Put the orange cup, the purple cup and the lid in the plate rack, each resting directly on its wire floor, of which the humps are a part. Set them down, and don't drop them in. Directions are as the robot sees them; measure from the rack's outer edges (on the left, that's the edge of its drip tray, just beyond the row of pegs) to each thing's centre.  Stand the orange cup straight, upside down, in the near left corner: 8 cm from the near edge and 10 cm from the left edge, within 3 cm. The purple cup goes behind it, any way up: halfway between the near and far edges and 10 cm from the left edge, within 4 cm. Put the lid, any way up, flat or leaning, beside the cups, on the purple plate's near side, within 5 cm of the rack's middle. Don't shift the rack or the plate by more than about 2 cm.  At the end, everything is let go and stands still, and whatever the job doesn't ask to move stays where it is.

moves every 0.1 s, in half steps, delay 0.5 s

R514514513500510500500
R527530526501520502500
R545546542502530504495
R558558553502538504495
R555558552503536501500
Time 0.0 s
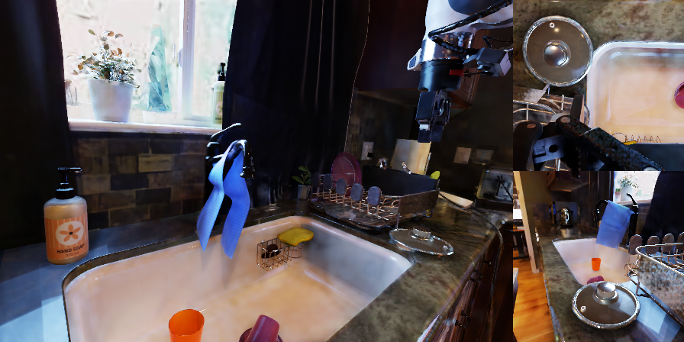C510 R600508390505600501425504434088e653428285

R556560554503538501500
R556562554503538501500
R552558552503536501500
R554564551503538501493
R551568550504538500493
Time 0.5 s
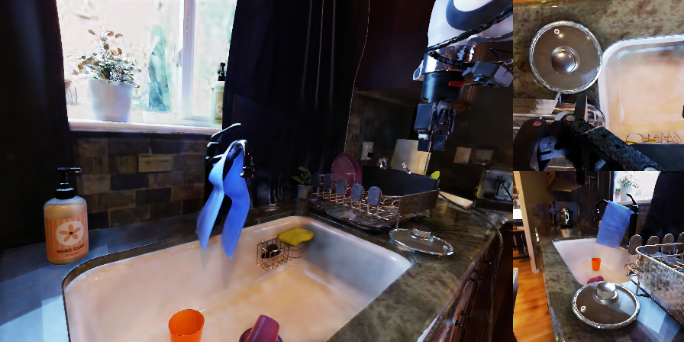C510 R605514395503600500416503445082e651427287

R548570545503538501495
R544578540502536499500
R537582535502536499500
R529580530502532499500
R524570524501528502500
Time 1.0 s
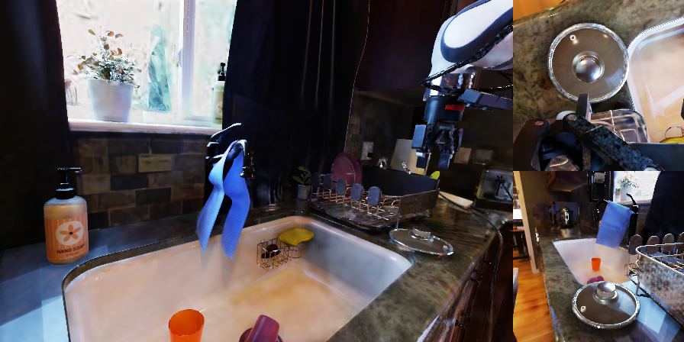C510 R614524404501600499406501466078e647424294

R517560518501522502495
R511548512501518502495
R505540509502516504500
R503532505502512504500
R503528505502512504500
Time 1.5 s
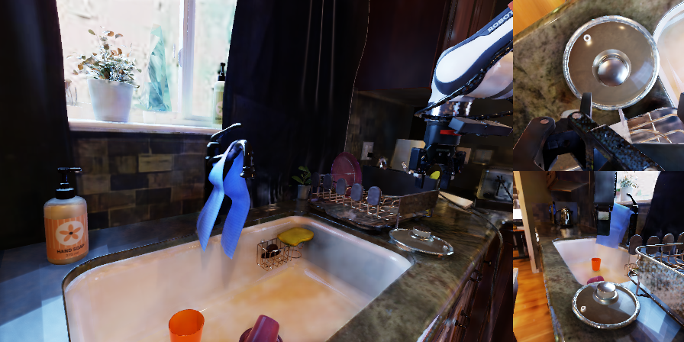C510 R621538410501600499401501486075e643422303

R502524504502510504500
R502522504502510504500
R502522504502510504500
R502520504504510503500
R504516503504508503500
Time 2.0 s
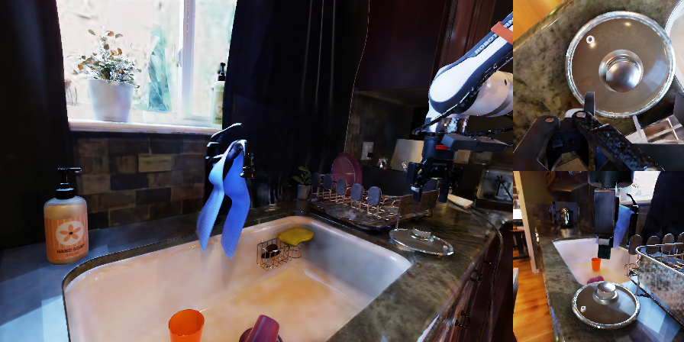C510 R623547412501600499400501494070e640422310

R503510501501506502500
R503504501
hold
hold
hold
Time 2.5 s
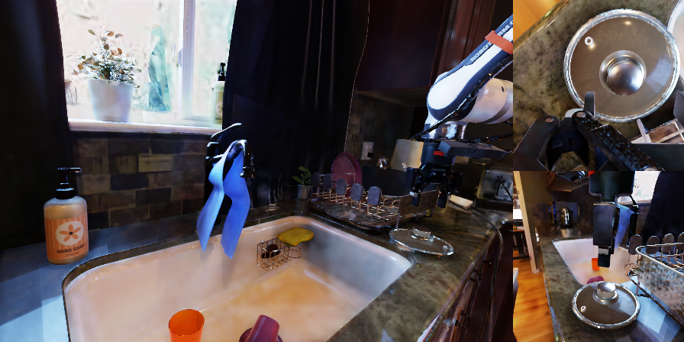C510 R623550412501600499400501498070e639422313

hold
hold
hold
hold
hold
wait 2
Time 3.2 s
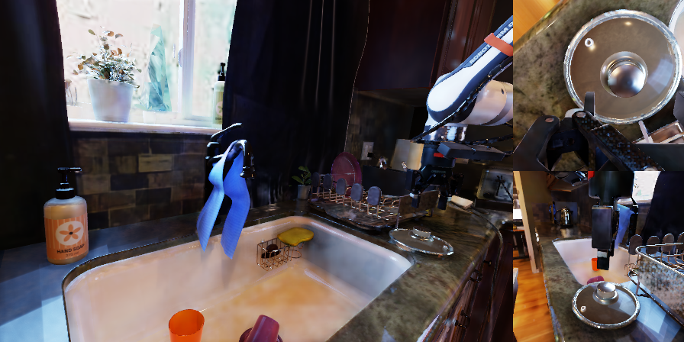C510 R623551412501600499400501499070e639422313

R497526499
R495548498
R495570498
R495582498
R495578498
R494570501
R494554501
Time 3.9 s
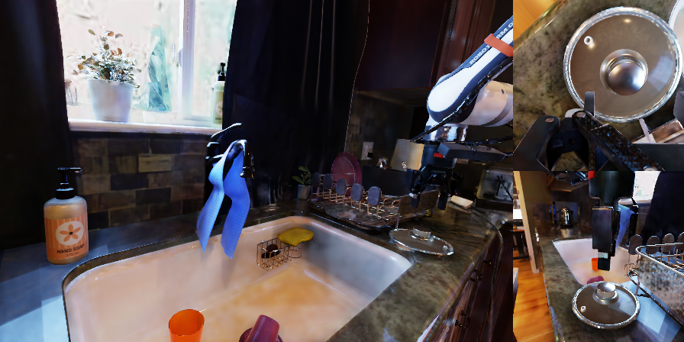C510 R623552412500600500400500501070e639422314

R495542503
R496528502500494500500
R496518502501494502500
R496510500501494502460
R495504498501494502460
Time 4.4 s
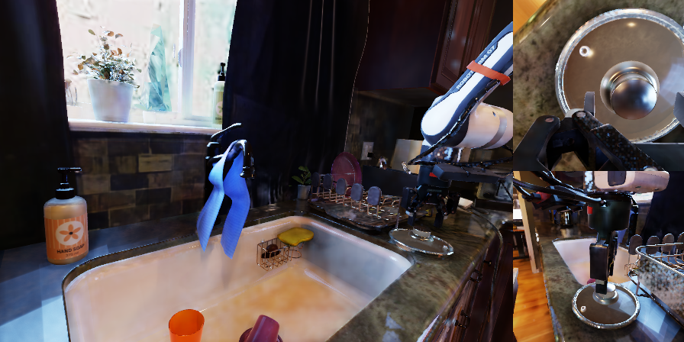C510 R623564412500600500400500503070e635422323

R495502498500494500460
R495500498500494500460
R497504495498494501460
R496508493497494499460
R496508493497494499460
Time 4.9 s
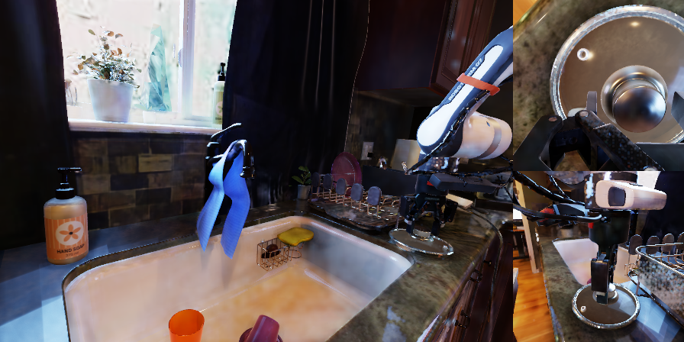C510 R623570412500600500400500503062e633423329

R496508493497494499460
R496508493497494499490
R496508493497494499490
R496508493497494499490
R496508493497494499490
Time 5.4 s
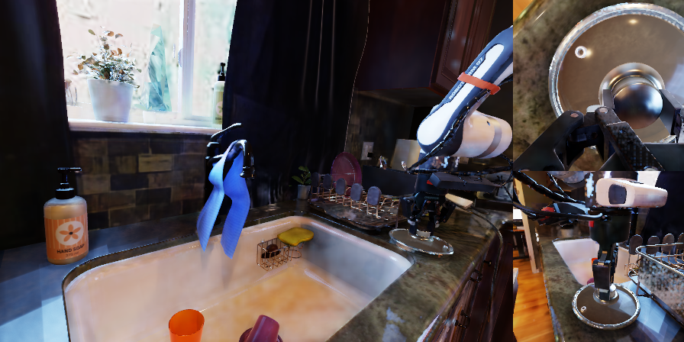C510 R623569413500600501400500503043e633423328

R506486481
R513464468
R518422457496492497490
R522380448493488495490
R523340449494486494490
R521360466500492496490
R523350470500492496490
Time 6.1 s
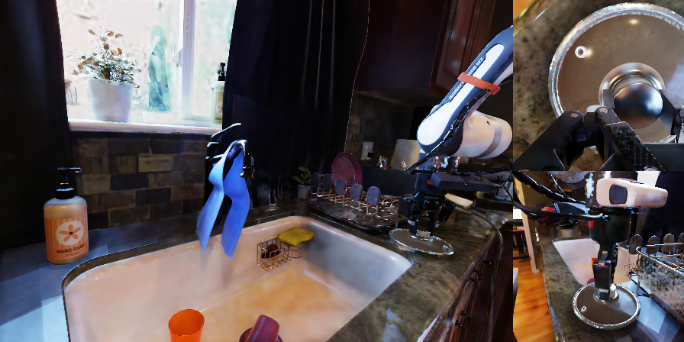C510 R623569413500600501400500501043e634423327

R524346472499490494490
R527334470495486491490
R527328504496492493490
R528330535495500496490
R527372567497508499490
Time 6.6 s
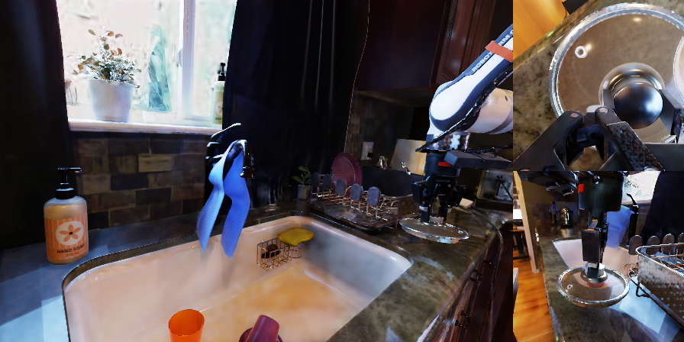C510 R624554406502600495400502493043e640422312

R520414589496514502490
R514452599494520506490
R512474579493516504490
R512484582491518505490
R508484588491518505490
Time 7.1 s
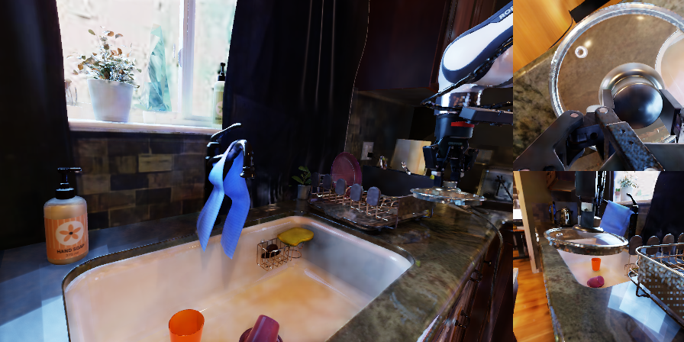C510 R626530405503600492401502488043e644423299

R508480600492522506490
R509476581496518505490
R508478584494518506490
R507478587494520506490
R507476598493522508490
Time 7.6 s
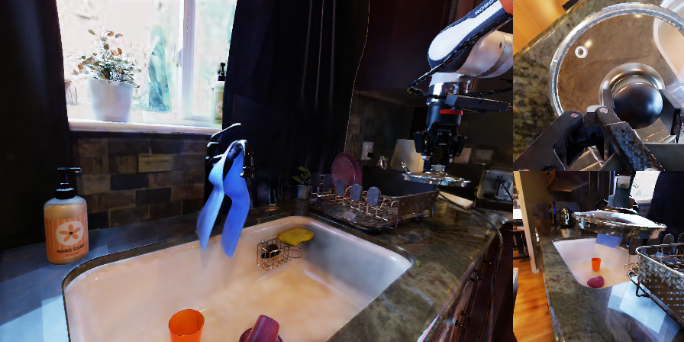C510 R626524419499600491400498497043e641422310

R508474579494518506490
R508476584494518506490
R506478589492520506490
R505476599493522508490
R506476580494518506490
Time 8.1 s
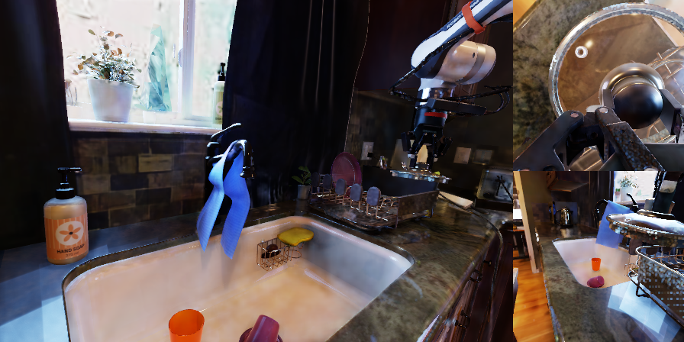C510 R626525433493599489401494508043e636423325

R506482585494520506490
R503486587492522506490
R502486598490526507490
R503502600490526507490
R502518598489524508490
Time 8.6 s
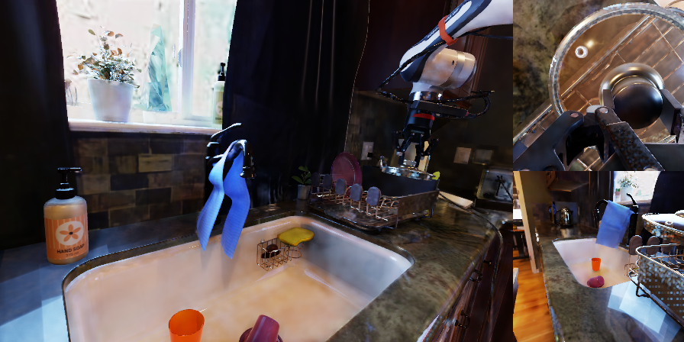C510 R626525448487598488402489519043e631427340

R500526590489522506490
R499538575489520506490
R496540561491516505490
R495536546491514505490
R496522536493512504490
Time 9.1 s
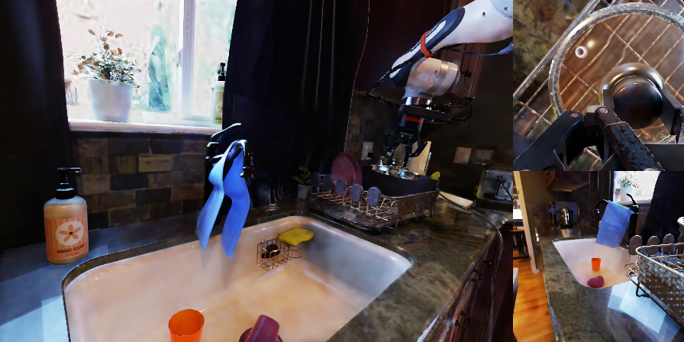C510 R625528463480597487406485530043e628435354

R496512527495510503490
R497502520497508504490
R497496515497508504490
R499492514497508504490
R500490513499508503490
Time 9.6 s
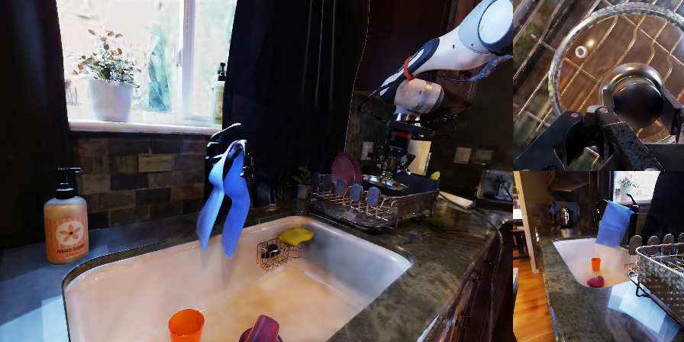C510 R624541474477596484409484539043e627446368

R500490513499508503490
R499490514499508503490
R499490516499508503490
R499486516501508502490
R501482515501508502490
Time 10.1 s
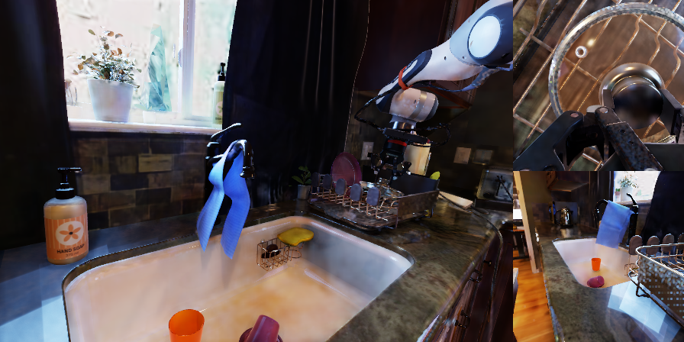C510 R624547475476595483410484540043e627450372

R500482513501508502490
R499482514501508502490
R499482514501506502490
R500482513501506502490
R499482512501506502490
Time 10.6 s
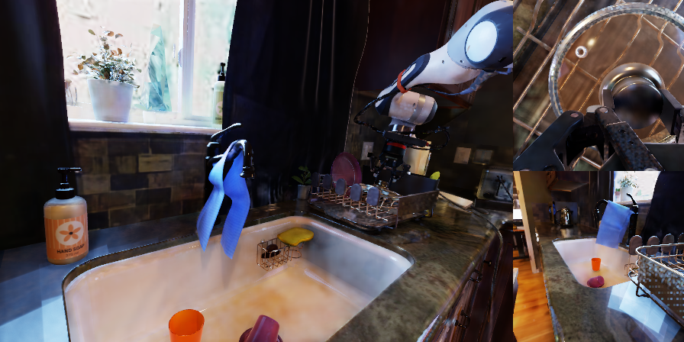C510 R624550476475595482410484541043e627451373

R499480512501506502490
R499480512501506502490
R499480512501506502490
R499480512501506502490
R499480512501506502490
R501482511501506502490
R502484508
R501490502
R499494498
R498494496
R498494496
R498494496
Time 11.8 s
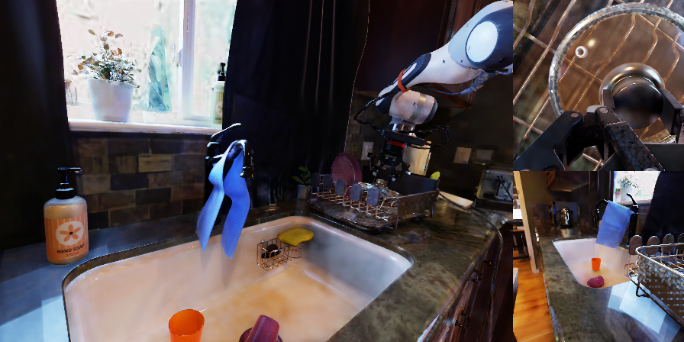C510 R624548477474595483411483543043e627451373

R500494496
R500496496
R500496496
R500496496
R500496496
R500496496
R500496496
R500502496
R497506495
R497512495
R495518496
R498522496
R498524496
R499524498
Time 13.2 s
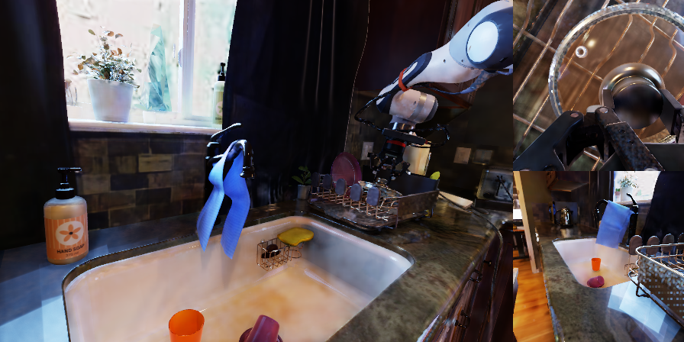C510 R624548478474595484412483544043e628452373

R500524500
R501524502
R501524502
R504522503
R504522503
R504522503
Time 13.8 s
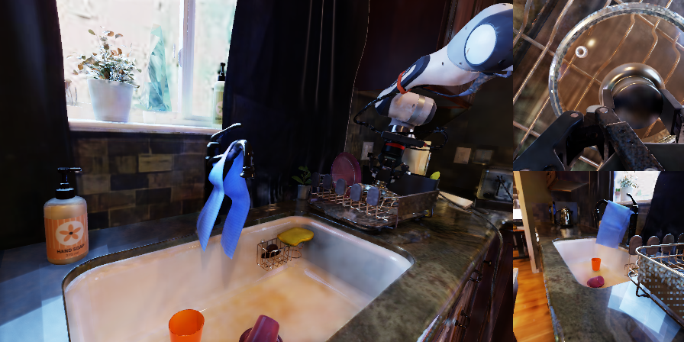C510 R623550477474595482412484544043e628452374

R504522503
R504522503
R503522501
R504520498
R500500500500500500490
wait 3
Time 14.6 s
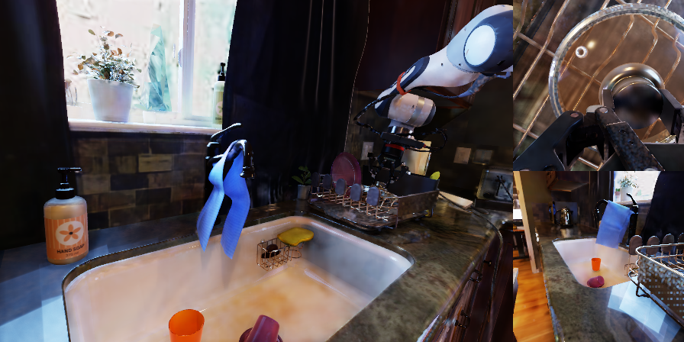C510 R623551477473595482412483544043e628453374

R500500500500500500522
R500500500500500500522
R500500500500500500522
R500500500500500500514
R500496500500500500505
R498496501
R498496501
R498496501
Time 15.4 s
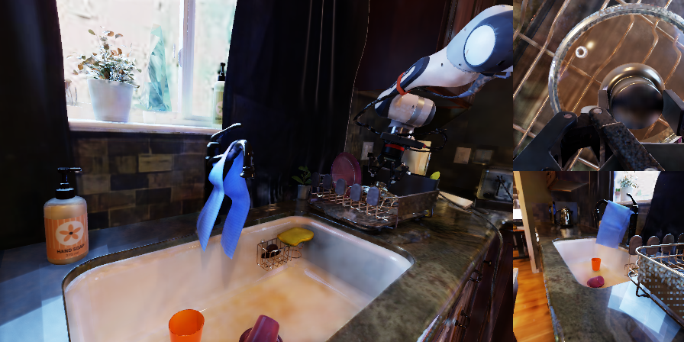C510 R623551477473595482412483544055e628453374

R500496500
R500496500
R500496500
R500496500
R507466505
R512438510
R495414487500500500523
R475398457496500502523
R454416429494500501520
R439440410491500500510
R434464397490500498500
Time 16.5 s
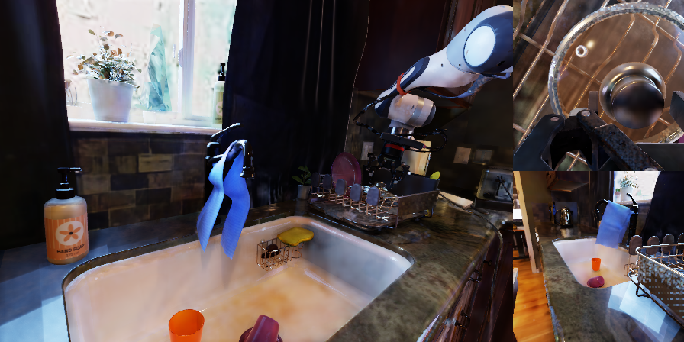C510 R623551478473595483412483544065e628452374

R450482409489500497500
R454488409491500496500
R456488412493500495500
R450486409493502495500
R461486421494502494500
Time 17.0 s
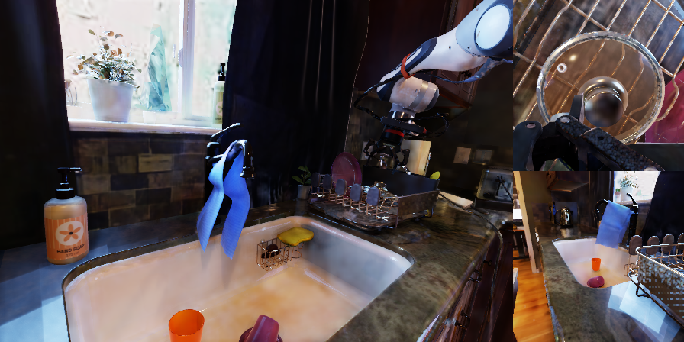C510 R616537475470594484413480544088e627447369

R458484420494502494500
R457484419496500493500
R452486413494500494500
R463488425496500493500
R460486424496502493500
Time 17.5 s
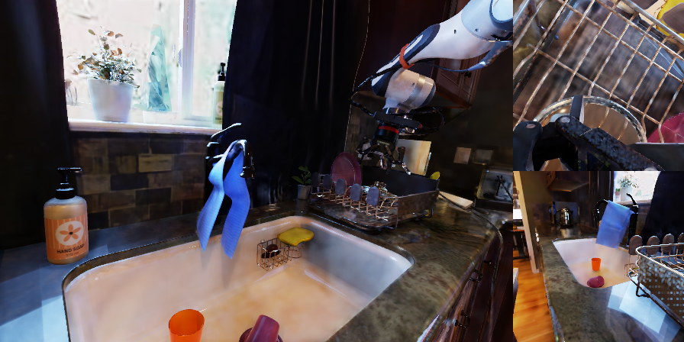C510 R606536463469593479413482545088e625440362

R459486422496502493500
R453486416496502493500
R463486427497502495500
R463488425497500495500
R460488424497502495500
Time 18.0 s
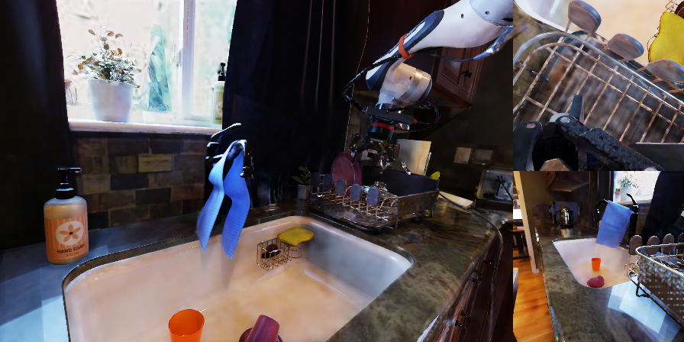C510 R594534451470592475413484546088e623434353

R453490419496502493500
R464490431497502495500
R461494430497500495500
R458500429497502495500
R451504424497502495500
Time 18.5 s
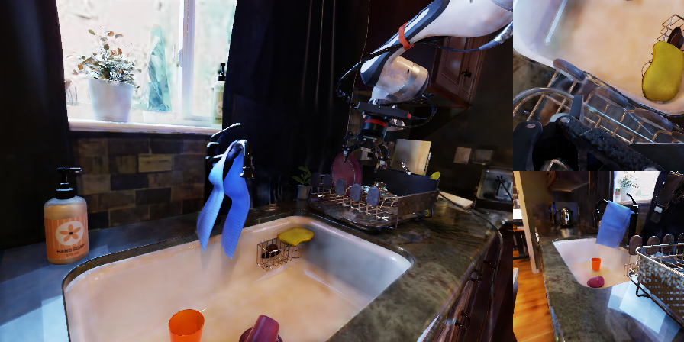C510 R584532441470591472413485547088e623431347

R459502436
R457508435497502495500
R452512435
R446520431496504497500
R456516442
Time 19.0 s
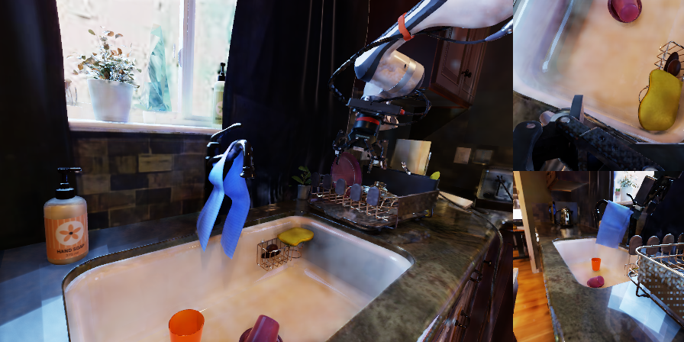C510 R573531429470590469413488548088e623428341

R455524445496504497500
R454532447
R447540447496502497500
R456536455
R457548462496502497500
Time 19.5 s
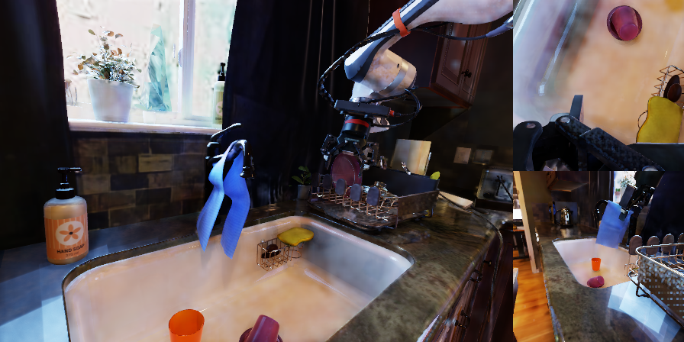C510 R562535418472590467413491548088e621427337

R456560469
R453572471496504497500
R463562477
R464568483497502495500
R464572487
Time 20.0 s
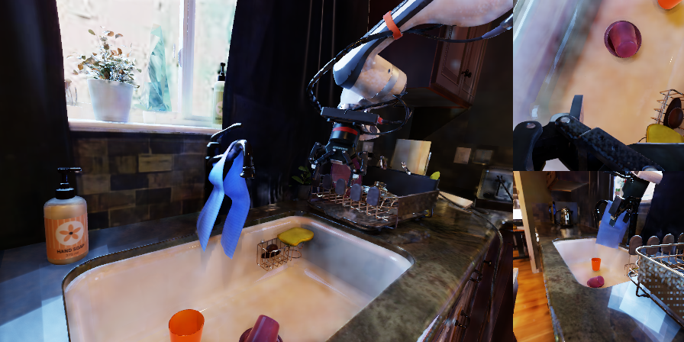C510 R553540410473590465413493548088e619427336

R460582489497502495500
R466568491
R465572494
R462574497
R458582497498500496500
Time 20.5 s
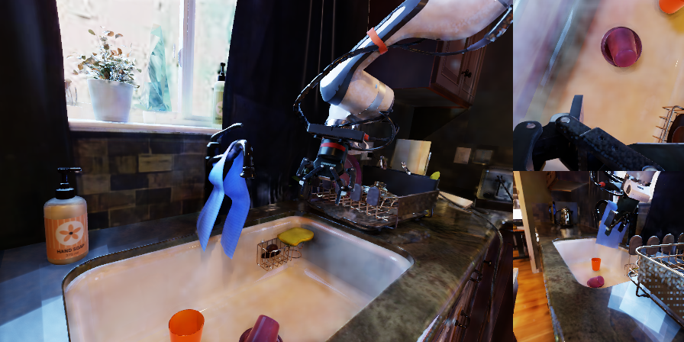C510 R544552405474590464413495549088e614430340

R463568499
R462574497
R461578498
R459584495499498498500
R466570495
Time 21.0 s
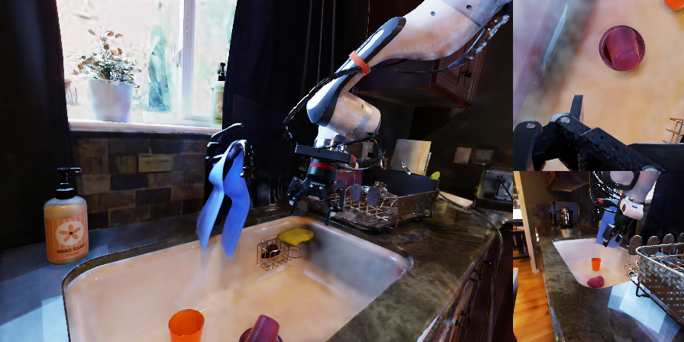C510 R539566402475590463413497550088e607435346

R467574493
R466578491
R463586486499498498500
R471572488
R471576484
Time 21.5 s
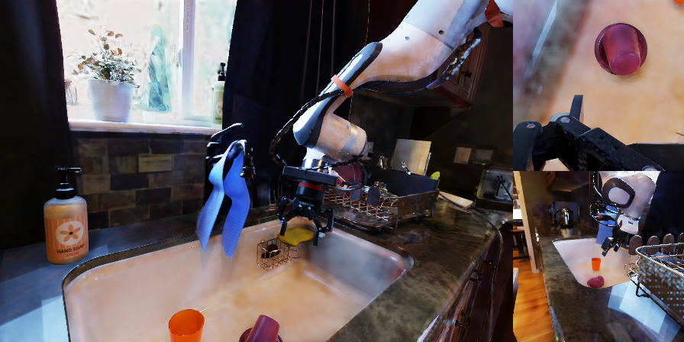C510 R533580400477590462413499550088e600441352

R471578484
R472578481
R475574482
R478564484
R483552489
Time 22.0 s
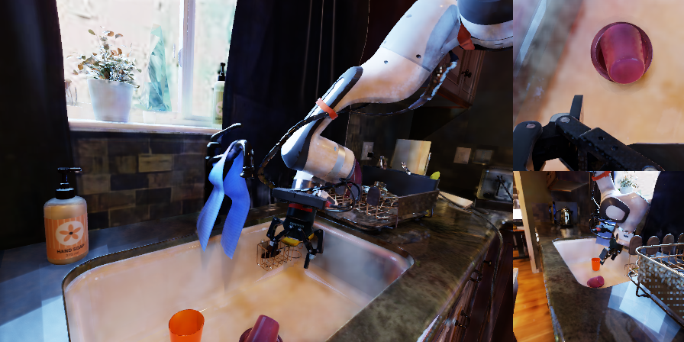C510 R528593396478590462413500550088e594449356

R485542492
R486534494
R488528495
R488524495
R491522496
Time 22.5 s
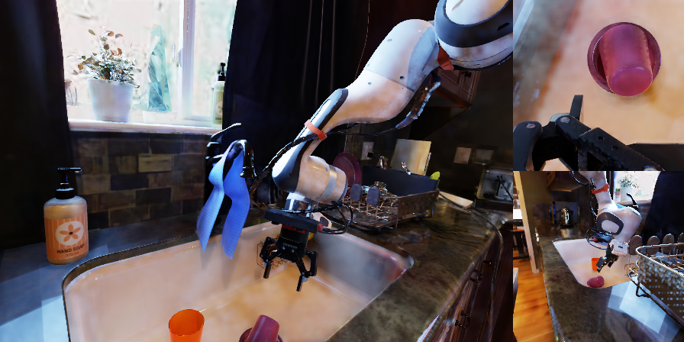C510 R524606392479590461414501550088e588457359

R491522496
R491524496
R492518497
R493514499
R494508501
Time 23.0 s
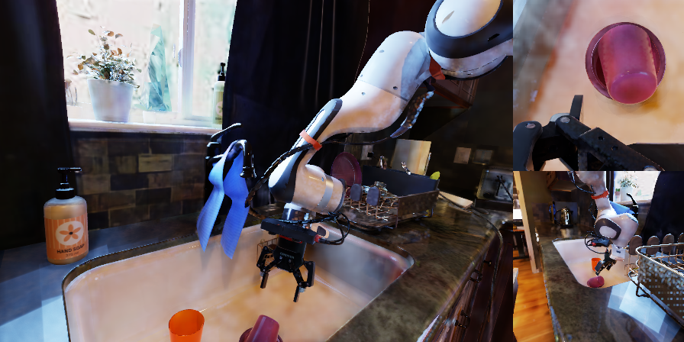C510 R523611390479590461414501550088e586460361

R495506503
R496504502
R496506502
R496506502
R496506502
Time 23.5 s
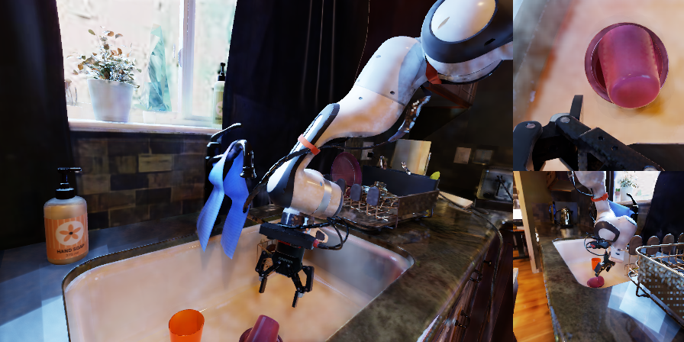C510 R522614389479590461414501550088e585462361

R496506502
R496506502
R498506501
R500504500
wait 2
R502500504
R502500504
hold
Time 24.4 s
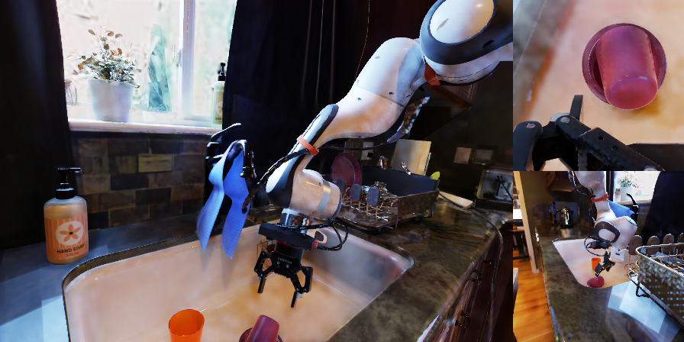C510 R522614389478590461413500549088e585463362

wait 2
R495518496
R486534491
R480554483500498500500
R475568479
R477570478
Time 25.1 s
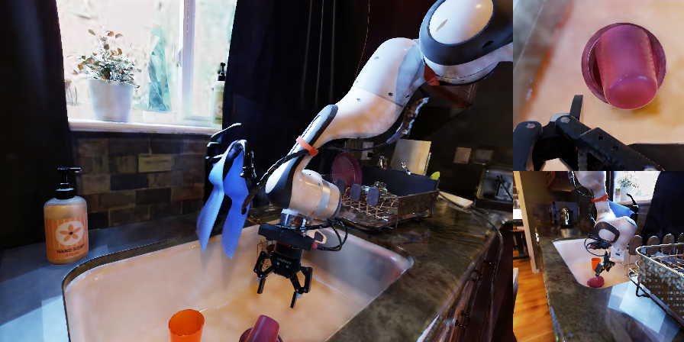C510 R521615389478590461413500549088e584463361

R477564478
R480550483
R483538489
R486522494
R486514496
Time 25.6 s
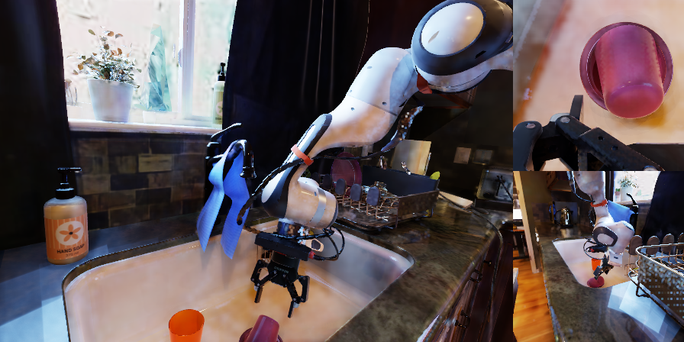C510 R520621387479590461412501548088e582467362

R489504497499500503460
R490500498499500503460
R492498497501500502460
R494498497501500502460
R494498497499500503460
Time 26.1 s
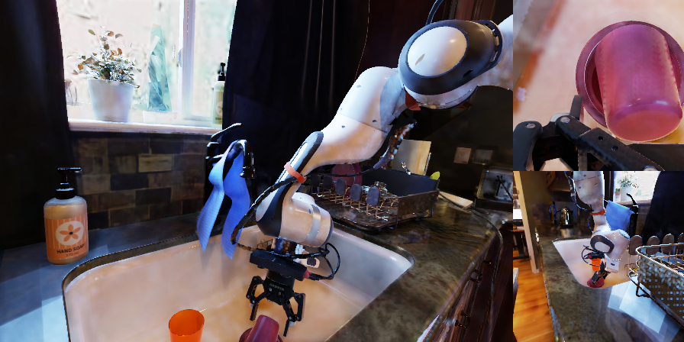C510 R518630384480590461412501548088e579475363

R496498493498500501460
R496498493498500501460
R496498493498500501460
R496498493
R496498493
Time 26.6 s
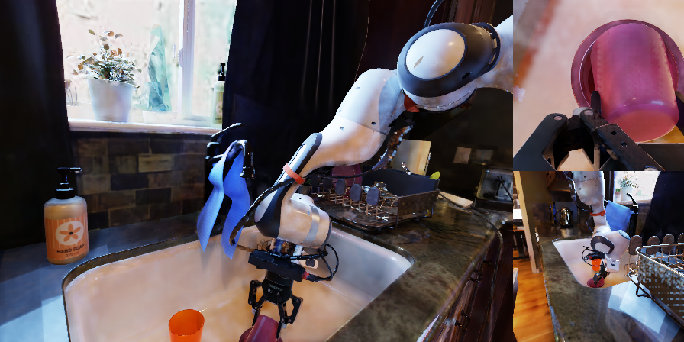C510 R517631384480590462412500548061e578475363

R496498493
R496498493
R503478505
R511458517
R526424520501502497490
R543392521504504495490
R565360499508508489490
R585340478511510483490
R579370470509508484490
R584366467512510480490
R590364473516512478490
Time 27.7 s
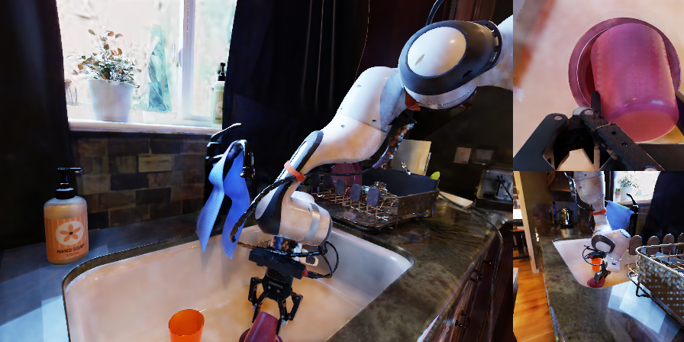C510 R517628386479590463412499548061e579473362

R596352493518514475490
R577380496515512481490
R573370502513514482490
R574366515510514481490
R577352530511516478490
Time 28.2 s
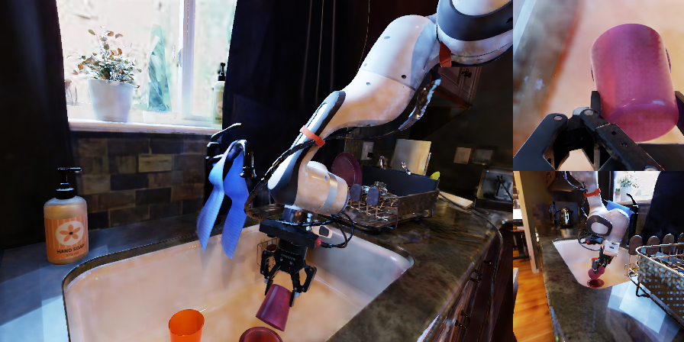C510 R524608385482593469415501552061e585454353

R573342543513518477490
R571338549513518477490
R566340553513518477490
R563346559511518478490
R558348567513520477490
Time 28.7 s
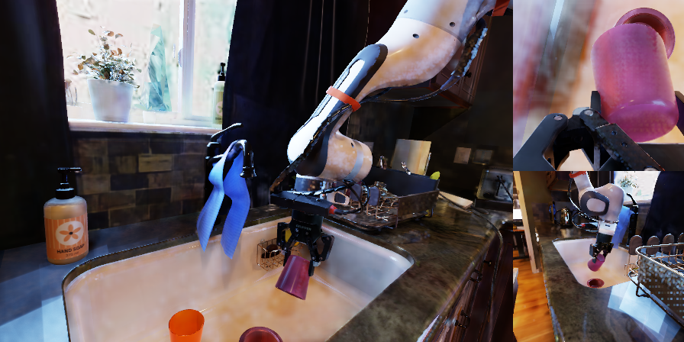C510 R534587388491597479419505558061e595439341

R556352572513520477490
R554354576515520476490
R552356577515518476490
R557358583516518475490
R562362587517520477490
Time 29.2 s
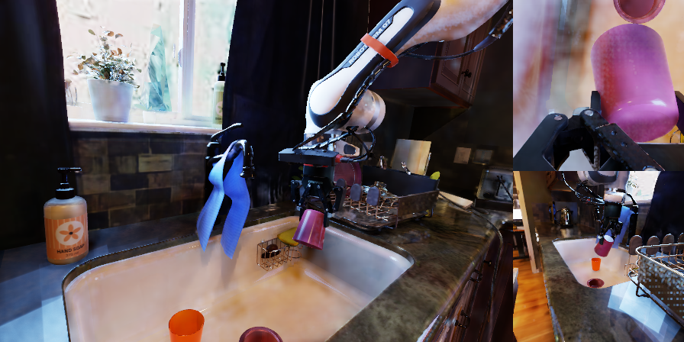C510 R543560400501599488425509565061e608429332

R574372597519520476490
R582382604519520476490
R586410599518518479490
R583434592517516480490
R580454587516514483490
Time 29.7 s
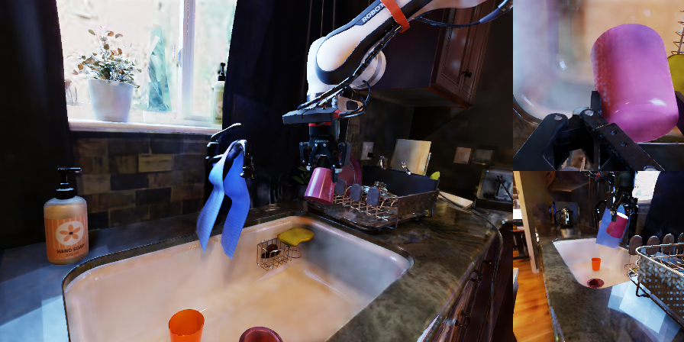C510 R550535414512599497432511573061e615426330

R561470565510512485490
R563484564510510485490
R569492567510510485490
R580496578512508485490
R567496567511508487490
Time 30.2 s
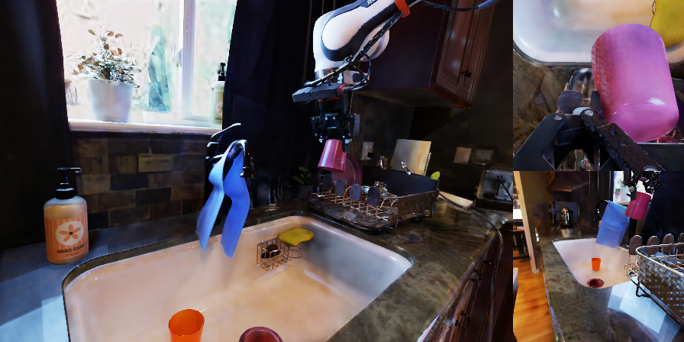C510 R561518431521597507439508579061e616426331

R567502571512506489490
R566506574512504489490
R574512581513504491490
R563508568511502492490
R564514570511502492490
